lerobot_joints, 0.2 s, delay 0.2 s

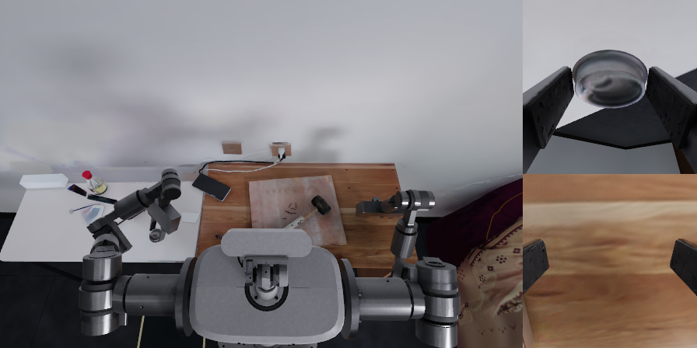R joints 120 -71 -81 -114 21 130 2, 397 -425 55, 26 1 -97, -2 -100 -1, 94. L joints -119 -63 147 -118 -56 135 -30, 305 454 53, -36 35 -87, -70 -72 0, 55. Camera -123 -4 1251, 51 3 -86, 2 -100 -2
{"right_j1.pos": 119.6, "right_j2.pos": -71.5, "right_j3.pos": -81.2, "right_j4.pos": -114.3, "right_j5.pos": 20.9, "right_j6.pos": 130.4, "right_j7.pos": 1.6, "right_grip.pos": 100, "left_j1.pos": -119.3, "left_j2.pos": -63.5, "left_j3.pos": 146.9, "left_j4.pos": -117.7, "left_j5.pos": -56.1, "left_j6.pos": 135.0, "left_j7.pos": -30.3, "left_grip.pos": 58}

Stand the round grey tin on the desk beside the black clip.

{"right_j1.pos": 119.6, "right_j2.pos": -71.5, "right_j3.pos": -81.2, "right_j4.pos": -114.3, "right_j5.pos": 20.9, "right_j6.pos": 130.4, "right_j7.pos": 1.6, "right_grip.pos": 100, "left_j1.pos": -126.2, "left_j2.pos": -77.4, "left_j3.pos": 152.4, "left_j4.pos": -105.1, "left_j5.pos": -57.2, "left_j6.pos": 134.5, "left_j7.pos": -34.9, "left_grip.pos": 15}
